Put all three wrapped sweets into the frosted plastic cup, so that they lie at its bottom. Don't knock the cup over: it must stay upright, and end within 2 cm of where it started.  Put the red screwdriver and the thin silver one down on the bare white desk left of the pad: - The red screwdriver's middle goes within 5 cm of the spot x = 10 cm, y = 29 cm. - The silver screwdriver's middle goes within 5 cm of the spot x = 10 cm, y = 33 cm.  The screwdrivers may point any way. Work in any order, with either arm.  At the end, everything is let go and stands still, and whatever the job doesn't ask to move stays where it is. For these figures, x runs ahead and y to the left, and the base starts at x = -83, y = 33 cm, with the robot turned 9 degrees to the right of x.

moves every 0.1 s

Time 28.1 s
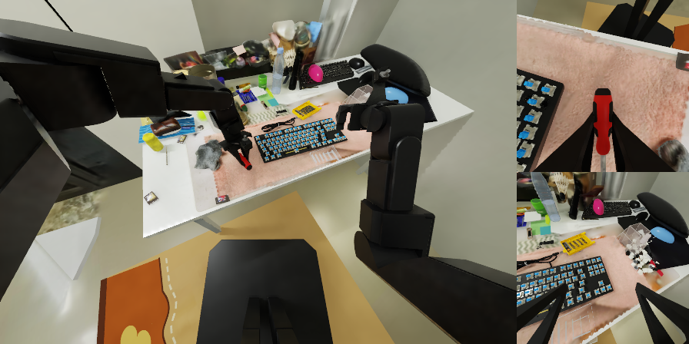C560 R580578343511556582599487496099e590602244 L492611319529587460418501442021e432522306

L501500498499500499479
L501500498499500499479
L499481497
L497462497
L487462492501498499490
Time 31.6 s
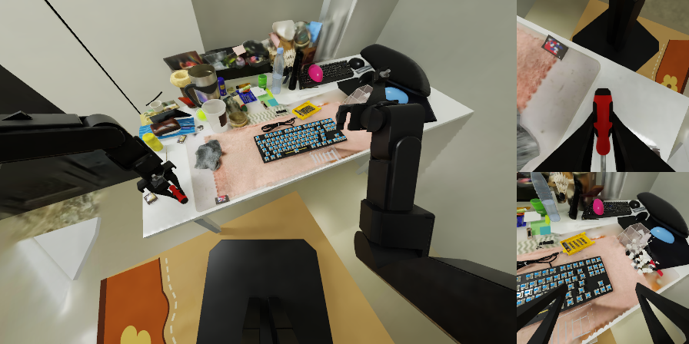C560 R580578343511556582599487496099e590602244 L442610287538587467434500425021e383517269

L500504498
L499502501
L498503499
L498504499
L498504499
L499503499
L499503499
L499503499
L499503499
L499503499
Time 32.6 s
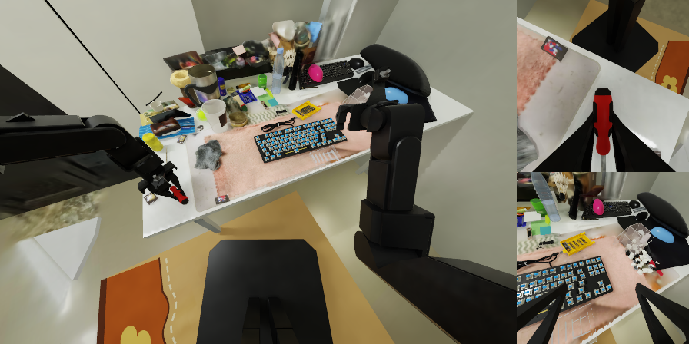C560 R580578343511556582599487496099e590602244 L442611287538586467434500425021e383518269

L498502500
hold
hold
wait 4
L500500500500499500519
L500500500500499500519
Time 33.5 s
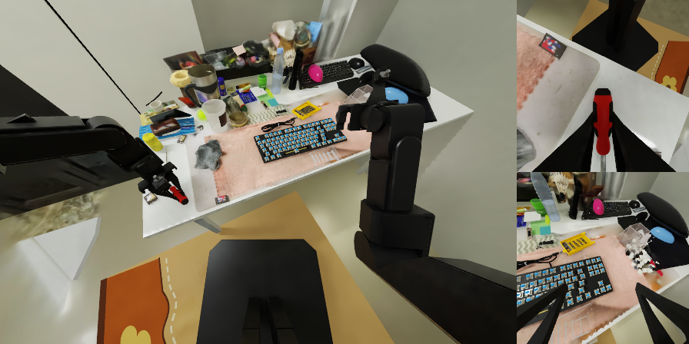C560 R580578343511556582599487496099e590602244 L442611287538587467434500425029e383518269

L501500499500500500518
hold
hold
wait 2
L500483499
L500466499
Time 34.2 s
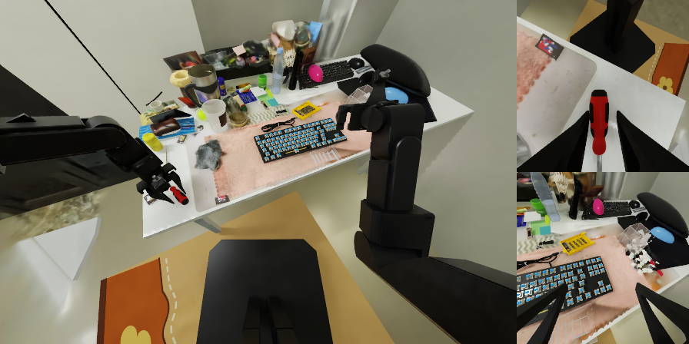C560 R580578343511556582599487496099e590602244 L441609285537586464434497425039e382518267

L485459502502495499500
L470463503504492498500
L460480498502490500500
L465491499502491501500
L472497501502494500500
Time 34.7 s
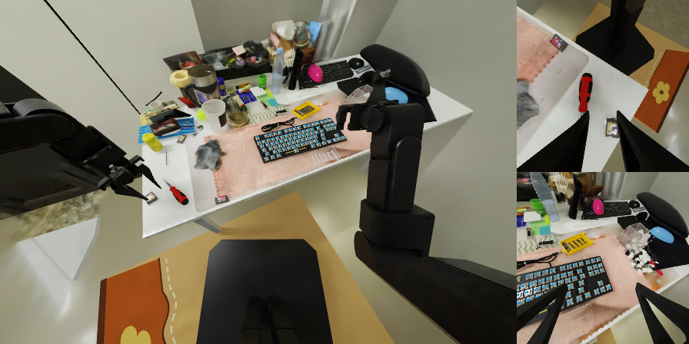C560 R580578343511556582599487496099e590602244 L428598285542586470443499418039e375512253

L476498503502495500500
L481504501501495501500
L486507502501496501500
L489509500500497501500
L489509499499497501500
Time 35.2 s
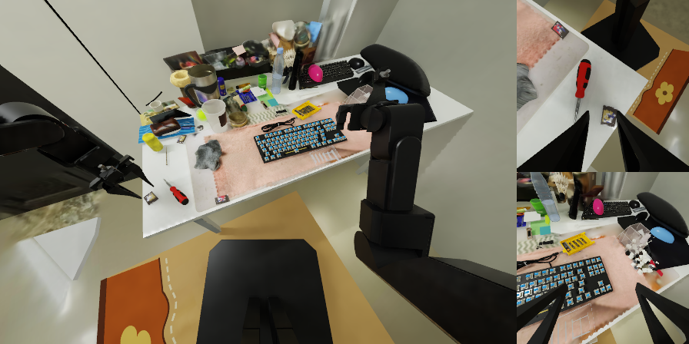C560 R580578343511556582599487496099e590602244 L423600286544586475448502415039e374511250

L490509496
L490509497
L490508497499498501500
L490509496499497502500
L492507496
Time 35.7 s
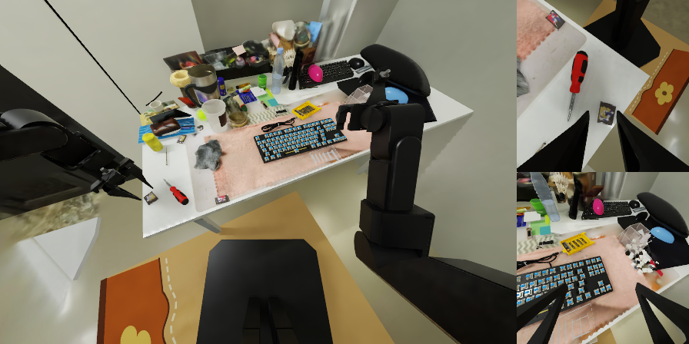C560 R580578343511556582599487496099e590602244 L420603286544586475449501414039e374512250

L495504496
L496502497
L496502497
L496502497
L496502497
L497502497
L497502497
L498501497
